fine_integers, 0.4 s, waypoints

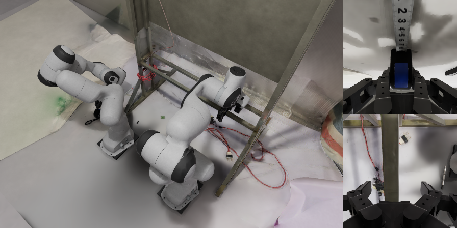R 330 -245 327, 3 1 -100, -100 0 -3, 85. L 16 492 41, -82 0 -58, 0 -100 1, 31. Camera -428 -495 1383, 45 36 -82, 63 -78 0
32953,-24499,32721,-22023,22016,-289,8493,1627,49219,4110,27869,-79,-14384,3103

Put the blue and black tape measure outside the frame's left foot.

32949,-24499,32717,-22024,22017,-288,8492,1361,49195,4273,27848,-82,-14436,75
